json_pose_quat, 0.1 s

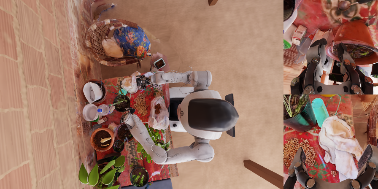R 456 -248 177, 80 11 -59, 14 -99 0, 120. L 563 102 150, 32 13 -94, -85 47 -23, 22. Camera 406 -52 1452, 1 -7 -100, -100 -2 0
{"right": {"position": [0.456, -0.248, 0.177], "rotation": [0.030, -0.889, -0.064, -0.453], "gripper": 0.120}, "left": {"position": [0.563, 0.102, 0.150], "rotation": [0.173, -0.512, 0.841, -0.030], "gripper": 0.022}}

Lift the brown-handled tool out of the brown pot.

{"left": {"position": [0.566, 0.106, 0.143], "rotation": [0.176, -0.512, 0.840, -0.026]}}
